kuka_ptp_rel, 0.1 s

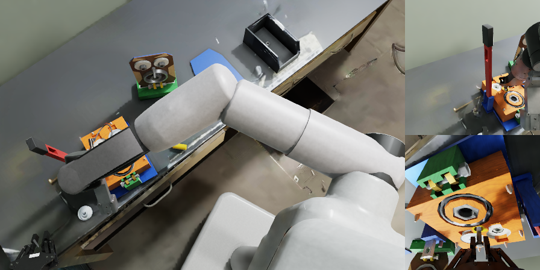R joints 94 -2 -126 -57 6 24 71, 546 -70 91, 29 -38 -88, 81 59 1, 11. L joints -67 75 79 -104 -71 17 -23, 506 192 231, 56 -66 -50, -76 -65 0, 18. Camera 193 22 965, 16 -28 -95, -87 -49 0

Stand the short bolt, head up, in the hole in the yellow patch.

R: PTP_REL {A1 0.01, A2 0.48, A3 0.38, A4 -0.02, A5 0.30, A6 -0.61, A7 -0.01}
R: GRIP(0.0)
L: GRIP(17.7)
